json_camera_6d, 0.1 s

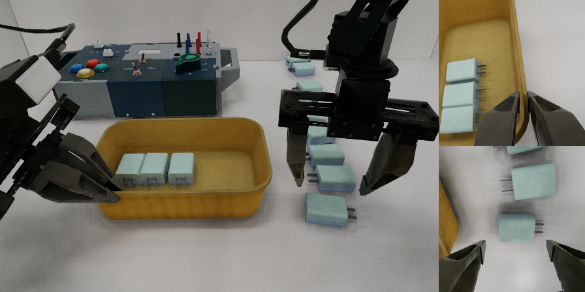R 134 42 356, 2 80 59, 98 10 -16, 67. L -127 56 349, 74 53 42, -10 70 -71, 7. Camera 310, -2 -80 -60
{"right": {"position": [0.134, 0.042, 0.356], "rotation": [0.191, -0.586, 0.787, 0.981, 0.101, -0.163], "gripper": 0.067}, "left": {"position": [-0.127, 0.056, 0.349], "rotation": [0.667, -0.483, -0.567, -0.099, 0.696, -0.711], "gripper": 0.007}}

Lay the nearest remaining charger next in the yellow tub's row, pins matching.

{"right": {"position": [0.134, 0.042, 0.356], "rotation": [0.192, -0.586, 0.787, 0.981, 0.101, -0.164], "gripper": 0.068}, "left": {"position": [-0.127, 0.056, 0.349], "rotation": [0.667, -0.483, -0.567, -0.100, 0.696, -0.711], "gripper": 0.000}}
